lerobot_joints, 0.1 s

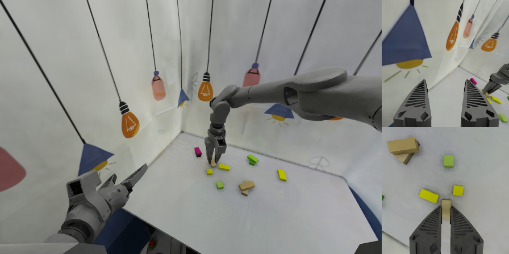R joints 22 -20 -116 -60 -18 54 51, 400 -101 19, 0 0 -100, -13 99 0, 26. L joints 141 -17 -9 -167 -16 32 -12, 213 256 171, 93 -1 -38, 11 -95 30, 119. Base. Camera -117 24 588, 84 0 -55, -1 -100 -1
{"right_j1.pos": 21.7, "right_j2.pos": -20.0, "right_j3.pos": -116.3, "right_j4.pos": -59.8, "right_j5.pos": -18.2, "right_j6.pos": 54.3, "right_j7.pos": 51.0, "right_grip.pos": 22, "left_j1.pos": 140.7, "left_j2.pos": -17.2, "left_j3.pos": -9.3, "left_j4.pos": -167.1, "left_j5.pos": -16.0, "left_j6.pos": 31.6, "left_j7.pos": -11.6, "left_grip.pos": 99, "forward.pos": 0.0, "left.pos": 0.0, "turn_left.pos": 0.0}

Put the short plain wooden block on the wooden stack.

{"right_j1.pos": 21.7, "right_j2.pos": -20.1, "right_j3.pos": -116.3, "right_j4.pos": -60.0, "right_j5.pos": -18.2, "right_j6.pos": 54.0, "right_j7.pos": 51.1, "right_grip.pos": 11, "left_j1.pos": 140.7, "left_j2.pos": -17.2, "left_j3.pos": -9.3, "left_j4.pos": -167.1, "left_j5.pos": -16.0, "left_j6.pos": 31.6, "left_j7.pos": -11.6, "left_grip.pos": 99, "forward.pos": -0.2, "left.pos": -0.2, "turn_left.pos": 0.0}
